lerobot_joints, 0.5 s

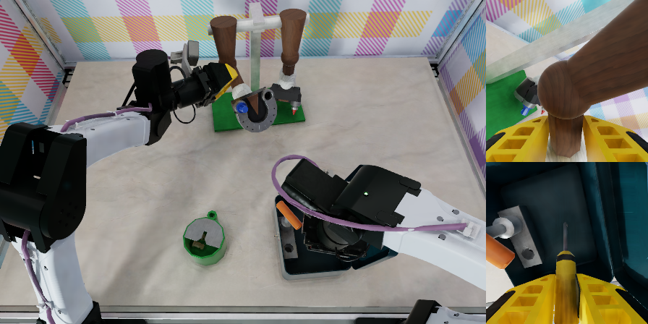R joints 51 78 60 -69 7 60, 162 -142 116, 12 -3 -99, -18 -98 1, 18. L joints -16 120 77 30 41 -58, 512 40 180, 52 -84 -15, -27 -33 90, 29. Camera 1 -3 701, 49 2 -87, 0 -100 -2
{"right_j1.pos": 50.8, "right_j2.pos": 78.0, "right_j3.pos": 60.5, "right_j4.pos": -69.4, "right_j5.pos": 6.5, "right_j6.pos": 59.9, "right_grip.pos": 19, "left_j1.pos": -15.9, "left_j2.pos": 119.6, "left_j3.pos": 77.4, "left_j4.pos": 30.5, "left_j5.pos": 41.4, "left_j6.pos": -58.3, "left_grip.pos": 31}

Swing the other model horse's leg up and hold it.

{"right_j1.pos": 50.7, "right_j2.pos": 76.1, "right_j3.pos": 58.5, "right_j4.pos": -67.0, "right_j5.pos": 8.8, "right_j6.pos": 59.9, "right_grip.pos": 0, "left_j1.pos": -15.9, "left_j2.pos": 119.6, "left_j3.pos": 77.4, "left_j4.pos": 30.5, "left_j5.pos": 41.4, "left_j6.pos": -58.3, "left_grip.pos": 0}
